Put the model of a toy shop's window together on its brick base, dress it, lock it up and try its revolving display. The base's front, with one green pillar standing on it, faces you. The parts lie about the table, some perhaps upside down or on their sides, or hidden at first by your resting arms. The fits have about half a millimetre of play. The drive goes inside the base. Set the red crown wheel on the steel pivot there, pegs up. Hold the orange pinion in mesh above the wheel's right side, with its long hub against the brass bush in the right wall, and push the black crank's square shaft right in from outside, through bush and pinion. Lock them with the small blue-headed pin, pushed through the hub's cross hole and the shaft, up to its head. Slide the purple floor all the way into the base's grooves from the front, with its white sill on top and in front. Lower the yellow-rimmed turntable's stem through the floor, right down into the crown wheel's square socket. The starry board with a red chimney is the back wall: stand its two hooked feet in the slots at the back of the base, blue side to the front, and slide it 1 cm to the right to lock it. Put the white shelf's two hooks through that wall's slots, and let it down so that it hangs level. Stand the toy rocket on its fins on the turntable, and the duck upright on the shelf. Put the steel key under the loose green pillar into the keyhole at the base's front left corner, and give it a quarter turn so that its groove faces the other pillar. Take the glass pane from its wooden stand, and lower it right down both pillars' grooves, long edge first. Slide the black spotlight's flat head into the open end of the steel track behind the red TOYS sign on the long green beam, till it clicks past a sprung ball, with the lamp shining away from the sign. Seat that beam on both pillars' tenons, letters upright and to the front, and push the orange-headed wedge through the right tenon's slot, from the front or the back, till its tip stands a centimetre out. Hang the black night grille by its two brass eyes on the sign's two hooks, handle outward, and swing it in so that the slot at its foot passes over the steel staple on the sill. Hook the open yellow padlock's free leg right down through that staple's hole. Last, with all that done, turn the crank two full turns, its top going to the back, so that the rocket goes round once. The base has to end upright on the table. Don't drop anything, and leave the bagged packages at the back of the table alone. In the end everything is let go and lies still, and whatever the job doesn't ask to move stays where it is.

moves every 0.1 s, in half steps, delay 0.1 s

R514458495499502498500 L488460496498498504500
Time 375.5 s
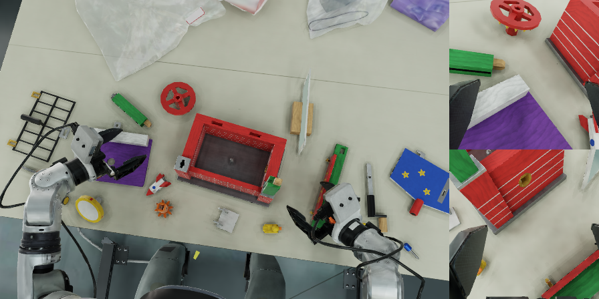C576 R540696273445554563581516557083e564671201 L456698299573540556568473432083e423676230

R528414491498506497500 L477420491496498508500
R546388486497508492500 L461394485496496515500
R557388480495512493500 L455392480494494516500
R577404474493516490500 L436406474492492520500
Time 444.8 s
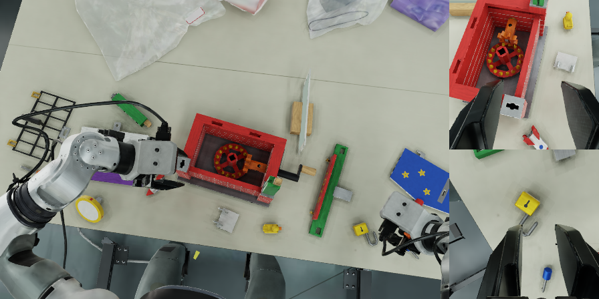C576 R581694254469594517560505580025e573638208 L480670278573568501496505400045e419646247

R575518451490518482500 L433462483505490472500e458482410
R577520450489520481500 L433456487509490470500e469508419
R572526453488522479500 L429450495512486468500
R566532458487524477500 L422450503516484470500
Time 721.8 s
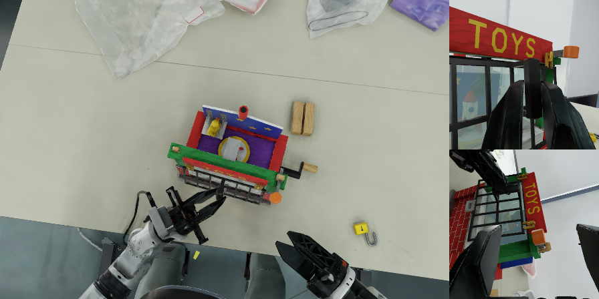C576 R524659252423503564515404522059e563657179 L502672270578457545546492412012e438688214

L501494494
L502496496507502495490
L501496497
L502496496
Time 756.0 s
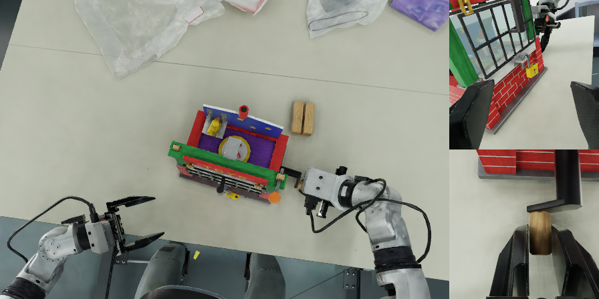C576 R542706278441577525528490596015e569659222 L472683261596503528526523406060e414663212

R498472494
R500472500
R501472504
R502474511
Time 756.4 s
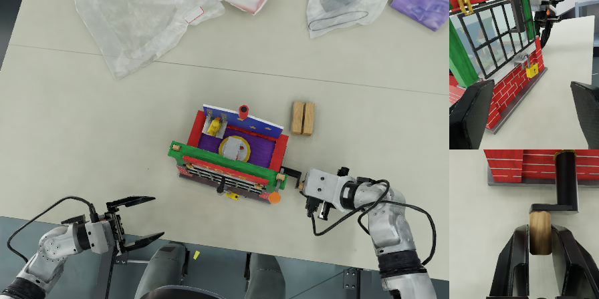C576 R541702277441577525528491596015e570657221 L472683261596503528526523406060e414663212

R505474514
R506478520
R507482522
R509490523
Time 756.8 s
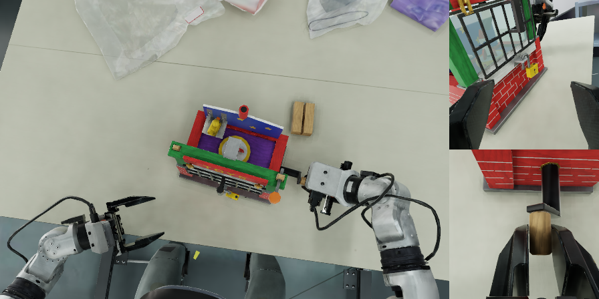C576 R542698280441577525528490595015e569656223 L472683261596503528526523406060e414663212

R509498523
R509504523
R509508523
R509514520
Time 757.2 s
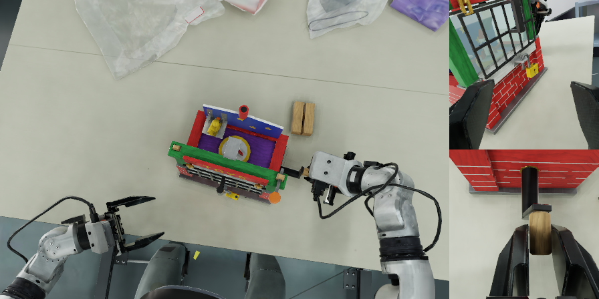C576 R543698284441576525528491595015e568656227 L472683261596503528526523406060e414663212

R508518519
R507522514
R505524511
R503516505
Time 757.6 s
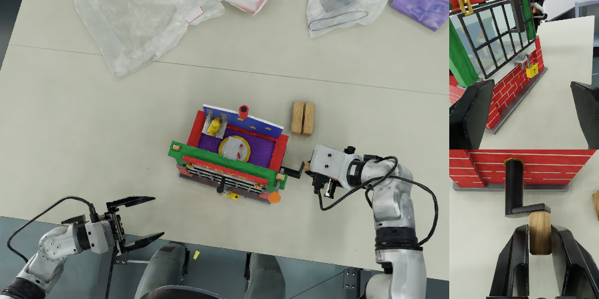C576 R544701287440576525529491595015e566658230 L472683261596503528526523406060e414663212

R503516501
R502516499
R500518500
R499520496
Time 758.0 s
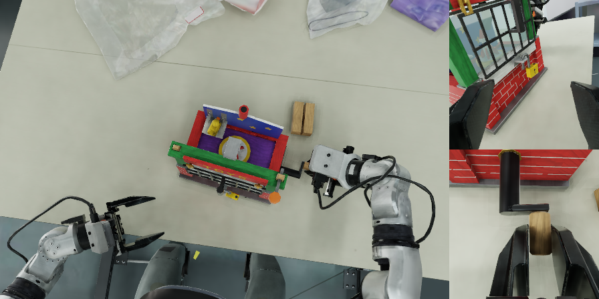C576 R544703288441576525528490595015e565659231 L472683261596503528526523406060e414663212

R500520493
R499522491
R499516491
R498512494
